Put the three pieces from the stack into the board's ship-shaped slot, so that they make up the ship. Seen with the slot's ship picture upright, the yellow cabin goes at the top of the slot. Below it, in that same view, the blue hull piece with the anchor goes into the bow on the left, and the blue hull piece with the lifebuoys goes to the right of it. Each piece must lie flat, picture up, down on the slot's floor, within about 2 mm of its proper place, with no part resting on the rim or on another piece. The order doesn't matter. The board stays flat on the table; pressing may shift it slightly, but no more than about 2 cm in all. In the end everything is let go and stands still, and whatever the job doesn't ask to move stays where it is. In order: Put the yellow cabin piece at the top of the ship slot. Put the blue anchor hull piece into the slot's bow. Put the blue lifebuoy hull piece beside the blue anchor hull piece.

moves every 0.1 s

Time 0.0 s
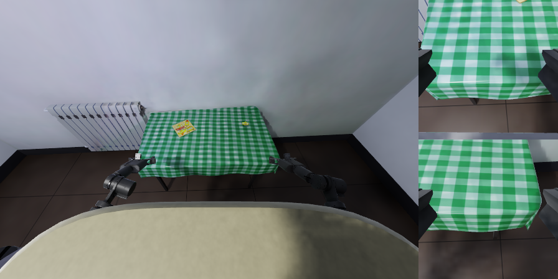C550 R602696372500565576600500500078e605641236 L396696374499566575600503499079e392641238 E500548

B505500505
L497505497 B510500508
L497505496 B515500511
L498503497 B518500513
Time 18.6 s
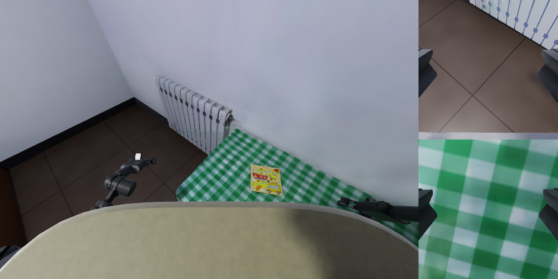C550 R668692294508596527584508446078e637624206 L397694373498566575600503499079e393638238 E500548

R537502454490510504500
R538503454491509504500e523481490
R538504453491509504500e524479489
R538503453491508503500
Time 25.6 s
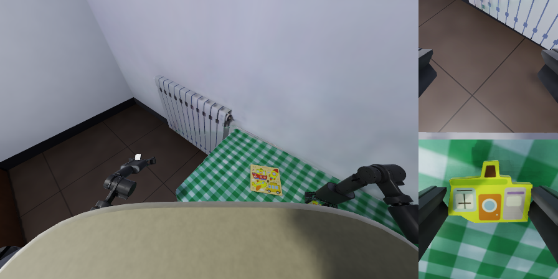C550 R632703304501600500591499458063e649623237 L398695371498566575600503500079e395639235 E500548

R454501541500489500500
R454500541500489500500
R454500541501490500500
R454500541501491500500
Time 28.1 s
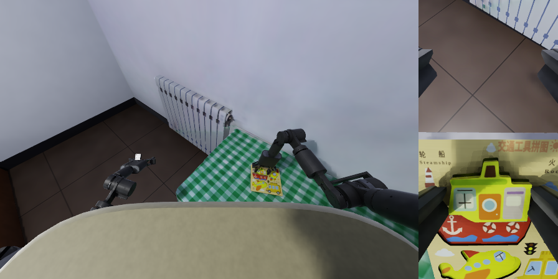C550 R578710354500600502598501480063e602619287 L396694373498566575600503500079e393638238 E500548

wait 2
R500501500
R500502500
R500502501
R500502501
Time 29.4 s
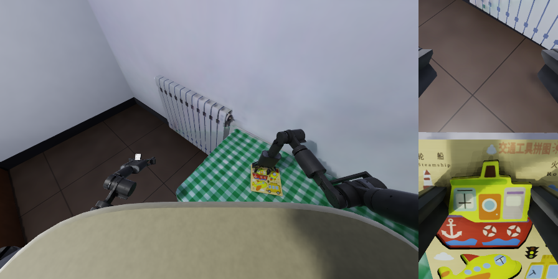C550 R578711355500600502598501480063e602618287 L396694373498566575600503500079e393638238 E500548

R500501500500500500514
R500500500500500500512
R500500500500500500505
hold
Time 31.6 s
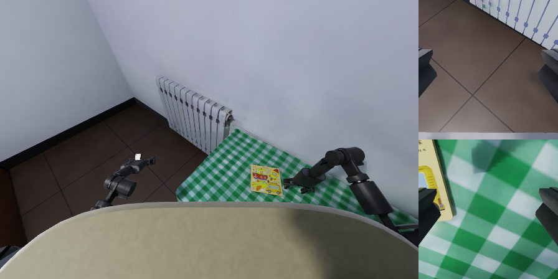C550 R616702321500600502595501469074e638625253 L396694373498566575600503500079e393638238 E500548

R545501458499508499500
R546502458499508499500e529490454
R546502458500508500500
R545501457500508500500
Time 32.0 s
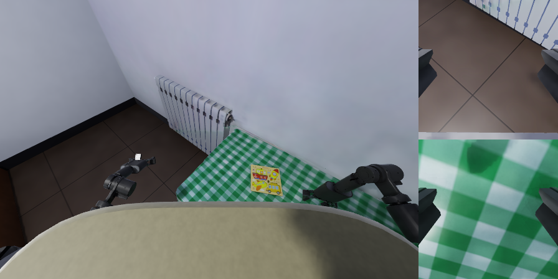C550 R635702304500600502591501458074e650620234 L396694373498566575600503500079e393638238 E500548

R545501457499508500500
R545501457499508500500
R544501457499507500500
R544502457499507500500
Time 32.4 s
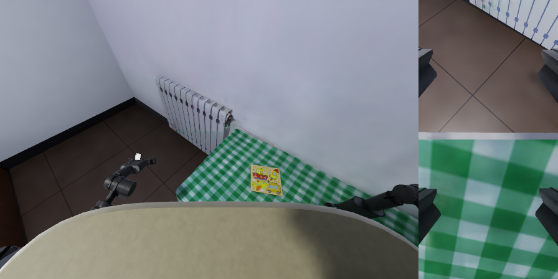C550 R653702287500600501585500448074e656612216 L397694373498566575600503499079e393638238 E500548

R544501457500507500500
R544501457500506500500
R544501457499506500500
R544501458499505500500
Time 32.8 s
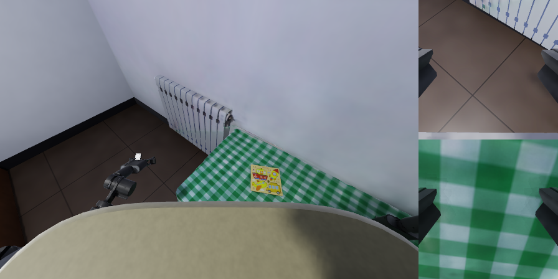C550 R672703269501600501581500442074e655607201 L397694373498566575600503499079e393638238 E500548

R544501458500503500500
R544501458
R541501460
R539501463e493501491
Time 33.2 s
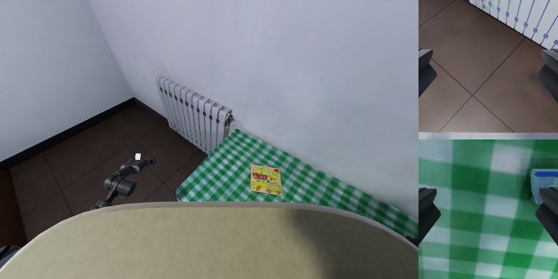C550 R691703252501600501581500441074e654604194 L397694373498566575600503499079e393638238 E500548

R532503470e494505497
R526505478
R516508490
R509510499
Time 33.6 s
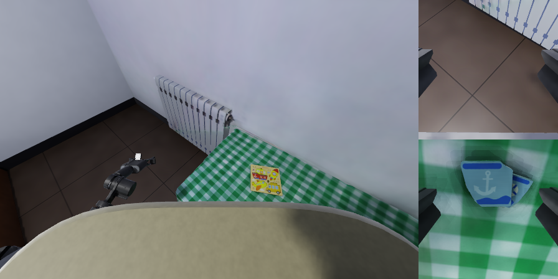C550 R702707243501600501580500440074e655606192 L398695371498566575600503500079e395639235 E500548

R504509502
R502508504
R501505503
hold
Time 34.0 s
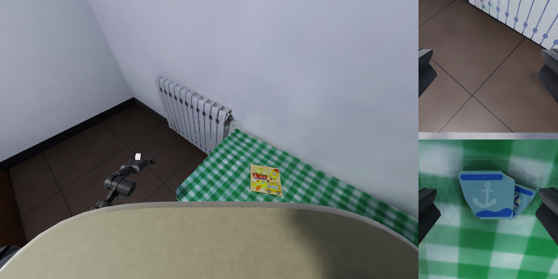C550 R703709244500600501580500440074e655607194 L398695371498566575600503500079e395639235 E500548

hold
hold
R500500500500500500494
R500500500500500500494
R500500500500500500494
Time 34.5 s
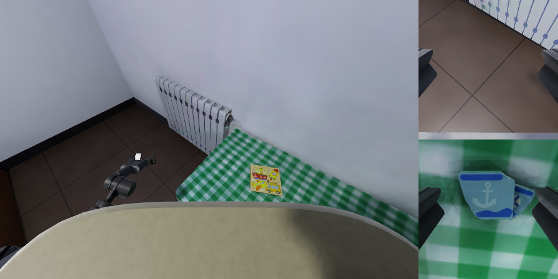C550 R703709244500600501580500440069e655607194 L398695371498566575600503500079e395639235 E500548

R500500500500500500489
R500500500500500500489
R500500499500500500489
R500500500500500500489
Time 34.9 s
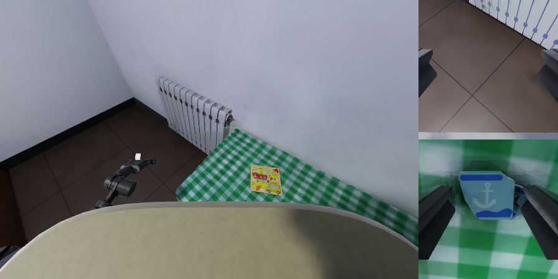C550 R703709244500600501580500440054e655607194 L398695371498566575600503500079e395639235 E500548

R500500500500500500489
R500500500500500500489
R500501500500500500489
R500501500500500500489
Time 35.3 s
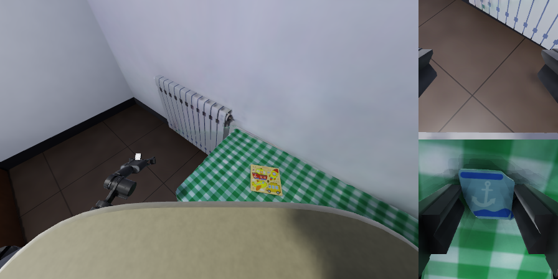C550 R703709244500600501580500440040e655607194 L398695371498566575600503500079e395639235 E500548

R500500500500500500489
R500500500500500500489
R500500500500500500494
R500500500500500500494
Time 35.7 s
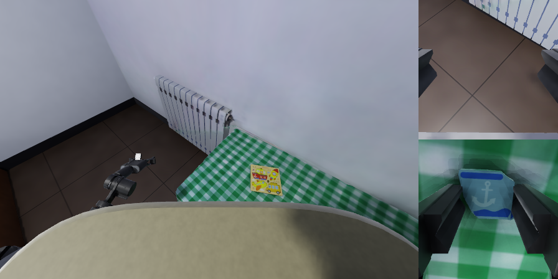C550 R703709244500600501580500440039e656607194 L398695371498566575600503500079e395639235 E500548

R500501500500500500494
R500501500500500500504
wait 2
R500494500
R500489500
R491482507
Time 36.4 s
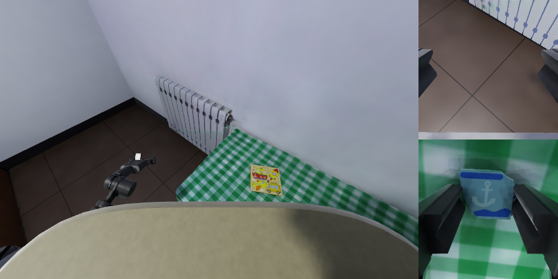C550 R703706245501600501581500441039e656606193 L398695371498566575600503500079e395639235 E500548

R482477514
R471480522
R463484528
R467488525e494512507
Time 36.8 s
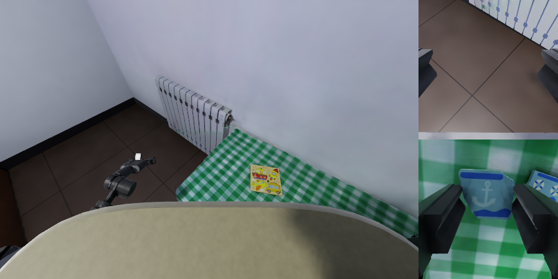C550 R690698255501600501581500441039e656606193 L398695371498566575600503500079e395639235 E500548

R474490521e494513509
R483494514
R490496509
R495499504
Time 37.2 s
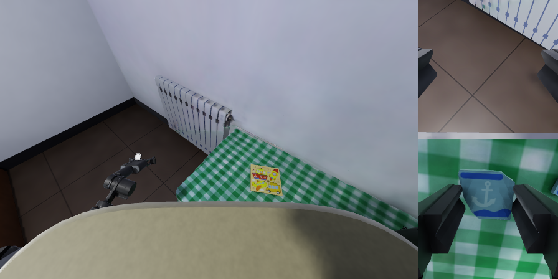C550 R683695260500600501581500441039e654609195 L398695371498566575600503500079e395639235 E500548

hold
hold
hold
R495500504
R490501507
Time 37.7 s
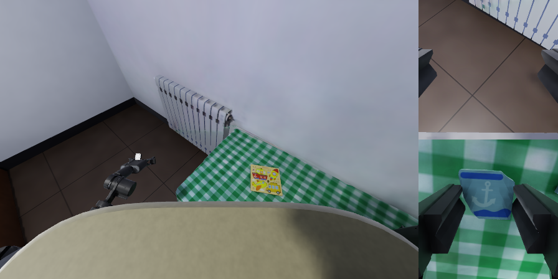C550 R682695261501600501580500441039e654609196 L398695371498566575600503500079e395639235 E500548

R478502516500498500500
R469502523500496500500
R460502530500494500500
R454503534500493500500
